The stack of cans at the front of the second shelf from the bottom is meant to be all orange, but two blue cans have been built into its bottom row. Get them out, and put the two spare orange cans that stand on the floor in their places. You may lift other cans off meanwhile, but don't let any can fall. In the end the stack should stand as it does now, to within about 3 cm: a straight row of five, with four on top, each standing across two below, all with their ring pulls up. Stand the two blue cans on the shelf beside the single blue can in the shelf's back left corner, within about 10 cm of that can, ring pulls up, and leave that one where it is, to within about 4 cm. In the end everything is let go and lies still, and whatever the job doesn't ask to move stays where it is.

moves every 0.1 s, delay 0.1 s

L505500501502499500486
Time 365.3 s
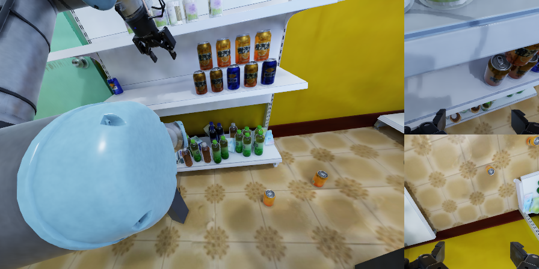C538 R693522349515588544406499535088 L460521406518587546594499466088

L510500503504498499486
L516501504506498499486
L520502506507497499490
L523502506507497499500
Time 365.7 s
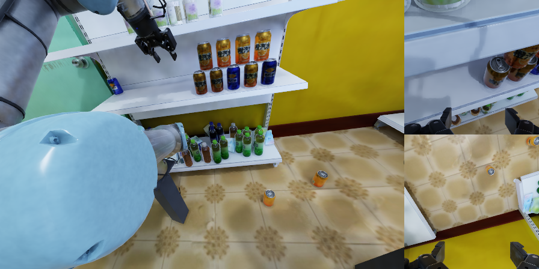C538 R693522349515588544406499535088 L462521406517586549594499467074

L524502506508497498500
L525501506508496498500
L524501506508497498500
L524501506508496498500
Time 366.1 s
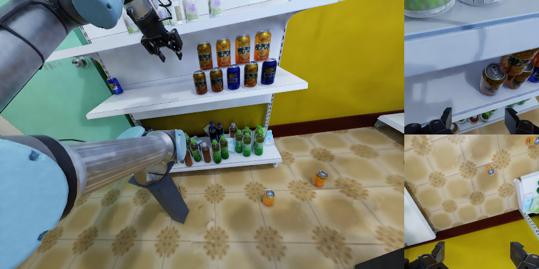C538 R693522349515588544406499535088 L467521408517582554595500470074

L525501506508496498500
L525502506509496498500
L525502506509496498500
L525502506509497498500
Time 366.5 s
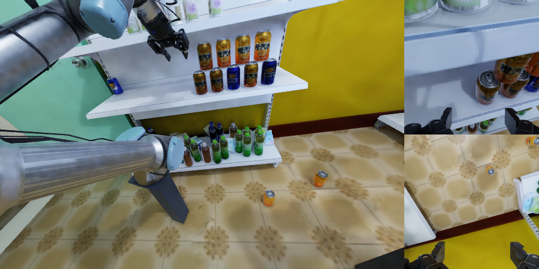C538 R693522349515588544406499535088 L473521409516578560596501473074

L524502506508497499500
L524502506508497499500
L524502506508497499500
L525501506508496499500
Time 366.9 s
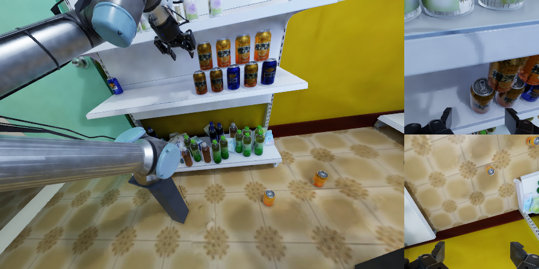C538 R693522349515588544406499535088 L479522411516573566597502475074

L525501506509496498500
L525501506509496498500
L524502506508497498500
L524502506508497498500
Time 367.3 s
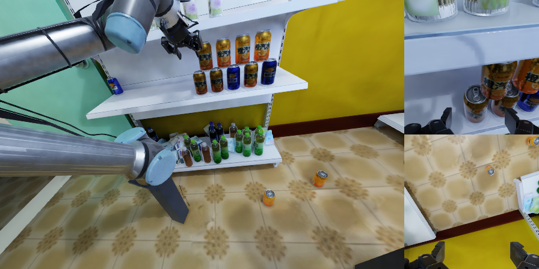C538 R693522349515588544406499535088 L484522412514568572598502479074

L524502505508497499500
L524502505508496499500
L524502505509496499500
L525502506509496499500
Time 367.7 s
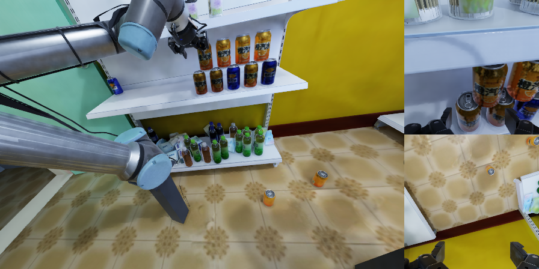C538 R693522349515588544406499535088 L490522413513563577598502481074

L524502506508497499500
L524502506508497498500
L524501505508497498500
L524501505508496498500
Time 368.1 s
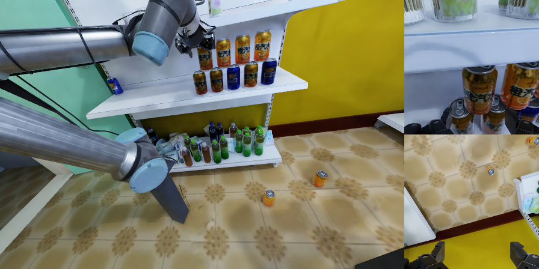C538 R693522349515588544406499535088 L496522415511557581599502484074

L524501505509496499500
L524502505509496499500
L524501506509497499500
L524500506508497498500
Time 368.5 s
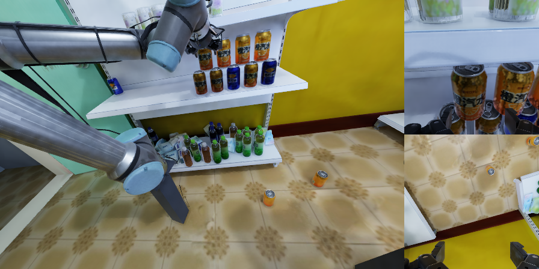C538 R693522349515588544406499535088 L501523416509551585599502488074

L523500505508497498500
L522500505507497498500
L520500505507497499500
L519500504507497499500
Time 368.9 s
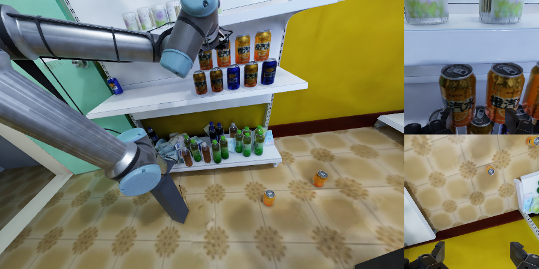C538 R693522349515588544406499535088 L507523417508545589600502490074

L517500504506497499500
L516500503506498499500
L514500503505498499500
L513500503504498499500
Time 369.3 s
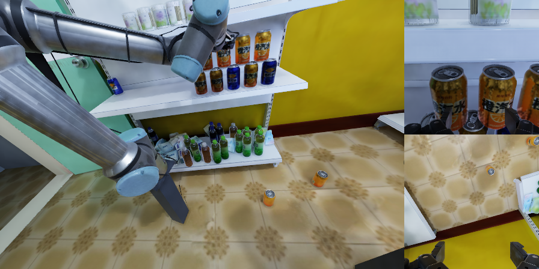C538 R693522349515588544406499535088 L511523418506540591600501493074

L510500502503499499500
L509500502503499499500
L508500502503499499500
L508500502503499499500
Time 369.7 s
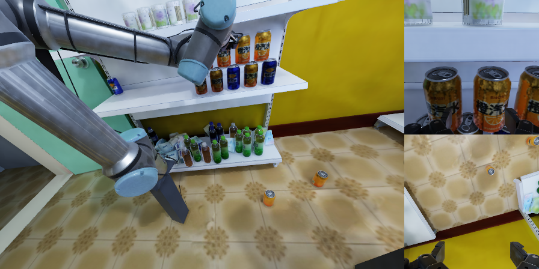C538 R693522349515588544406499535088 L514523419505538592600501494074

L507500502
L507500502502499500500
L507500501
L506500501502499500500
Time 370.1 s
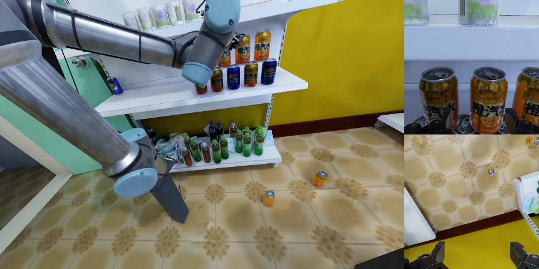C538 R693522349515588544406499535088 L515523419505536593600500495074

L506500501
L505500501
L505500501502499499500
L505499501
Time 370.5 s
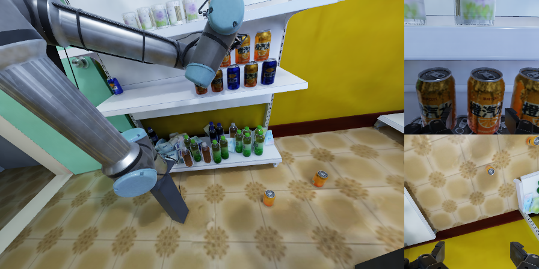C538 R693522349515588544406499535088 L516523420504535594600501496074

L505499501
L505499501502499500500
L505500501
L505500501
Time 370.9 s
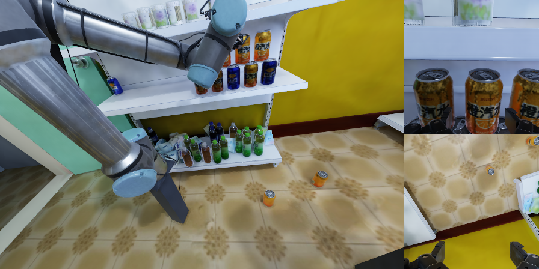C538 R693522349515588544406499535088 L517523420503533594600500496074

L505500501502499500500
L504500501
L504500501
L503500501
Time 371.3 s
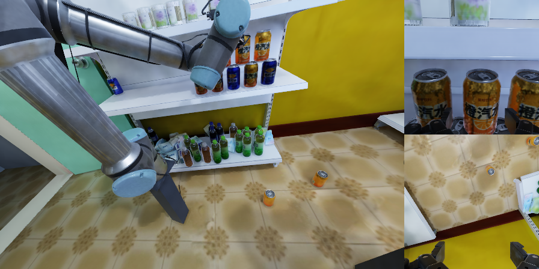C538 R693522349515588544406499535088 L518523420503532595600500497074

L502500501
hold
hold
hold
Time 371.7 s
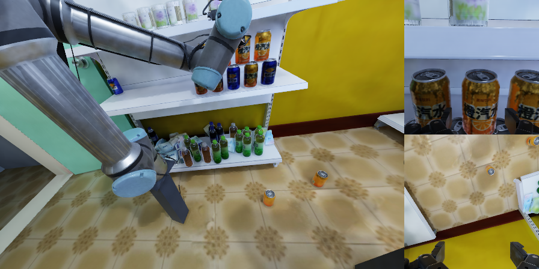C538 R693522349515588544406499535088 L519523420503531595600500497074

R500500502
R500500507500499499500
R500500516501497497500
R500500528501495495500
R497500541502493493500
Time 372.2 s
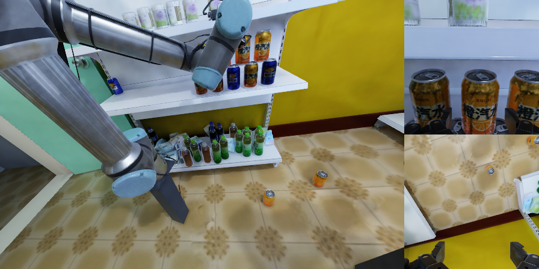C538 R693522351516588545406500534088 L519523420503531595600500497074

R492501554504491492500
R485501567505489490500
R475501579508488489500
R462501590510486489500
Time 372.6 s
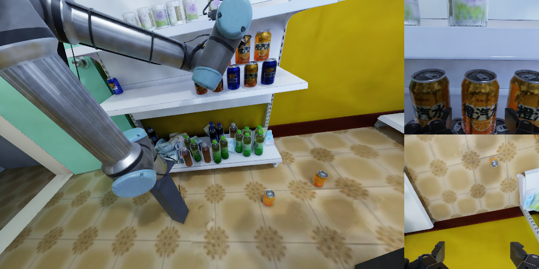C538 R692522362518586548404505527088 L519523420503531595600500497074

R446501599512485489500
R428501604515484490500
R438501580512488493500
R423501580514488494500
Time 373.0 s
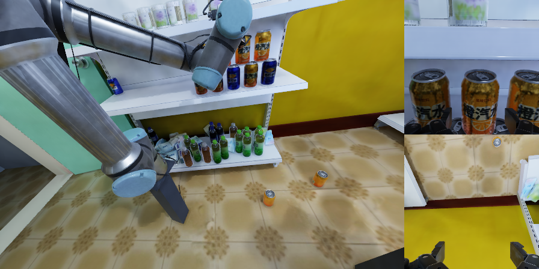C538 R681522385520579558402512516088 L519523420503531595600500497074

R407502578516487496500
R385502579519485497500
R404502561515488498500
R388502555517487500500
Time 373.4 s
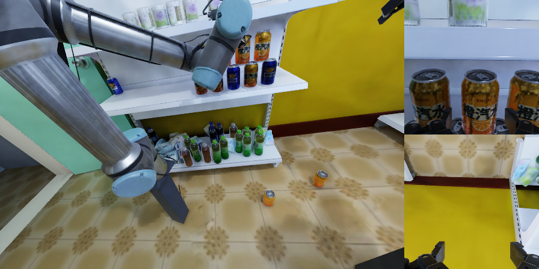C538 R661522405516570569401515507088 L519523420503531595600500497074

R375502546518486502500
R398502534514489503500
R384502528516488505500
R374502519516487506500
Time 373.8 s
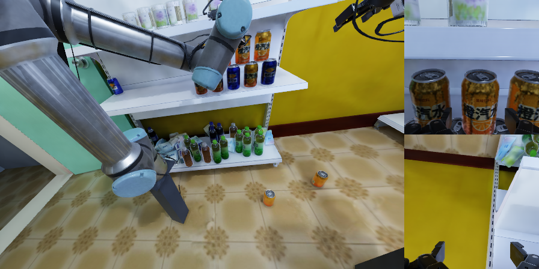C538 R634523417508560580401514499088 L519523420503531595600500497074

R399502512513490505500
R389503504514489507500
R386503495514488508500
R381504488514487510500
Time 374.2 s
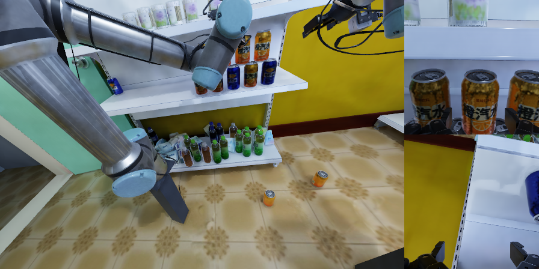C538 R607523420497550587401510491088 L519523420503531595600500497074

R383504482513487510500
R394504478511489510500
R413503478509491509500
R436502481507493507500
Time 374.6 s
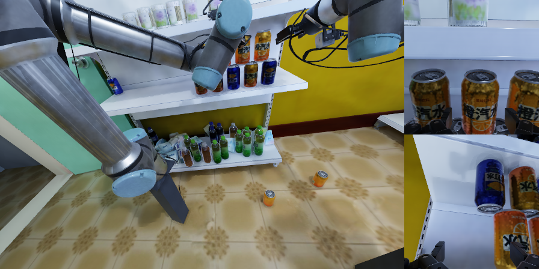C538 R580524417485539591402504481088 L519523420503531595600500497074

R459502487504495505500
R476501492502497503500
R488501496
R494501498
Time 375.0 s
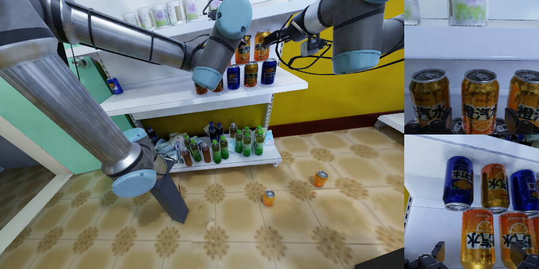C538 R568524414478535591403500477088 L519523420503531595600500497074

R497501499
hold
hold
hold
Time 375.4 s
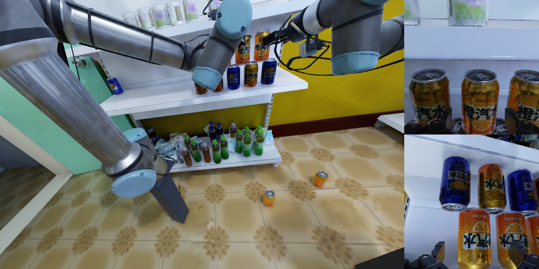C538 R567524413478535591403500476088 L519523420503531595600500497074

hold
hold
R500500502500503500486 L501501503
R498500504500505500486 L502502506
R495500509500510500486 L503503509
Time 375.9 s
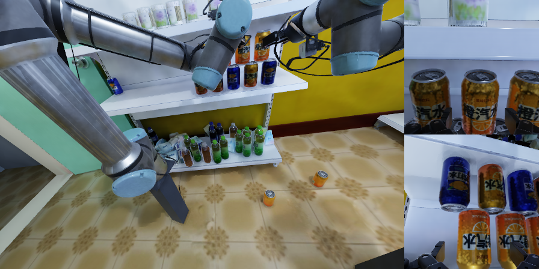C538 R567525413478535591403500477088 L519523420503531595600500497074

R493499512501514500490 L503503512
R491500515500517500500 L504503514
R490500516500519500500 L504503515
R491500517500517500500 L504503515
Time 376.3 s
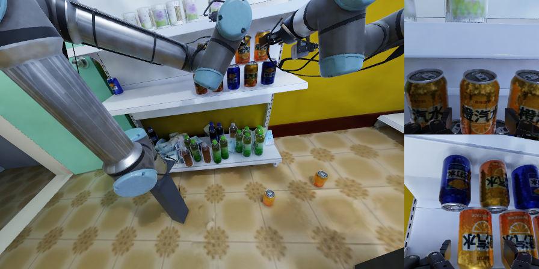C538 R565525416488534593401500487074 L520524423503531595600500497074

R492501517500515500500 L503504515
R495502518500510500500 L502504515
R497503518500507500500 L502504515
R499504518500504500500 L502503514
